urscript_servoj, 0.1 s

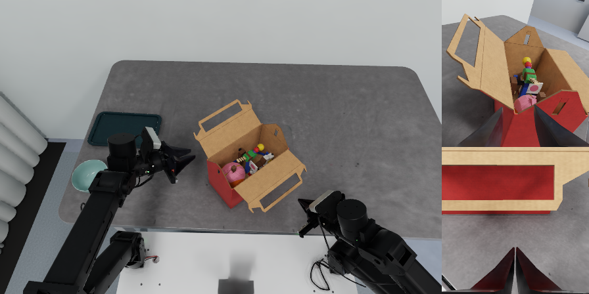R joints 43 6 20 -46 5 2, 147 -188 119, 65 51 -56, 61 -79 0, 0. L joints -5 49 36 -16 55 11, 240 140 221, 43 -85 -29, -83 -50 24, 26. Camera -137 34 872, 53 2 -85, 3 -100 -1
servoj([0.7518, 0.1119, 0.3541, -0.8105, 0.0805, 0.0394]) # right
rq_move(255) # right
servoj([-0.0850, 0.8614, 0.6309, -0.2726, 0.9686, 0.1900]) # left
rq_move(180) # left

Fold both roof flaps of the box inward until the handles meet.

servoj([-0.0006, 0.9729, 0.4635, 0.2004, 1.1202, 0.1690]) # left
rq_move(208) # left
